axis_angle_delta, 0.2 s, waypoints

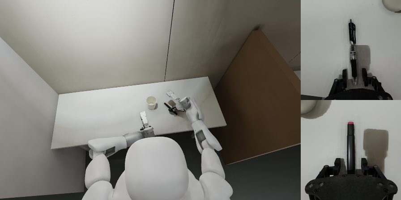R 615 -195 32, 33 27 -91, 62 -78 0, 37. L 460 41 28, 48 12 -87, 25 -97 1, 32. Camera 47 24 1247, 48 -3 -88, -8 -100 0

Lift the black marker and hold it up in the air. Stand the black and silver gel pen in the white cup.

right position: 0.4 0.0 -1.4; rotation: -0.39 0.66 -0.64 0.3; gripper: 2.4
left position: 0.2 0.2 -1.2; rotation: 0.99 -0.12 0.08 0.5; gripper: 2.0
